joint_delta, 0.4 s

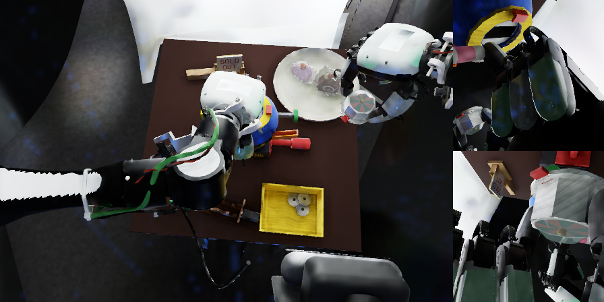R joints 9 -49 74 42 -44 -111, 453 -192 191, -49 52 -70, -74 -67 1, 44, tips 45 106 70, 47 37 75, 21 76 6, 35 74 -10, 48 73 -25. L joints 3 -74 37 69 71 -23, 393 9 163, -1 -50 -87, 100 -3 0, 34, tips 31 -100 73, 31 -40 76, 20 -73 13, 36 -71 1, 49 -73 -16. Camera 131 19 767, 35 3 -94, 7 -100 0

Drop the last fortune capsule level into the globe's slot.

R500500500500500500479t500500500i500500500 L496481540495487509486i500500500
